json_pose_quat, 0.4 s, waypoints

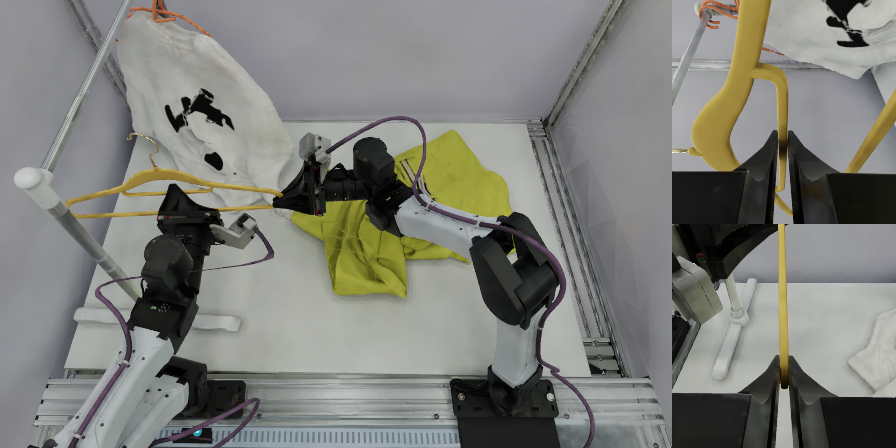R 318 131 254, -3 100 -3, 100 3 -4, 5. L 310 309 295, 100 2 0, 0 -1 -100, 6. Camera -159 17 969, 51 1 -86, 0 -100 -1
{"right": {"position": [0.318, 0.131, 0.254], "rotation": [0.513, -0.508, -0.504, -0.474], "gripper": 0.005}, "left": {"position": [0.310, 0.309, 0.295], "rotation": [0.503, -0.508, 0.493, -0.496], "gripper": 0.006}}

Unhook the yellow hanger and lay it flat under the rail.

{"right": {"position": [0.303, 0.131, 0.239], "rotation": [0.589, -0.583, -0.410, -0.379], "gripper": 0.000}, "left": {"position": [0.307, 0.310, 0.278], "rotation": [0.414, -0.583, 0.569, -0.405], "gripper": 0.000}}
